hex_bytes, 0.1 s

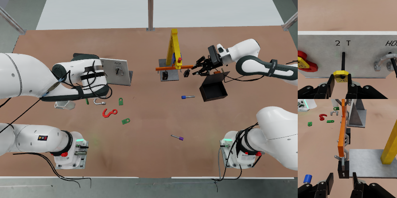R 293 793 503, -79 61 -7, -8 1 100, 41. L -320 735 456, 6 84 53, 99 -1 -11, 28. Camera 935, -1 93 36, 100 1 0

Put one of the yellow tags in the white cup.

80080080080080080089A7EF7FF7EC800800800FFF
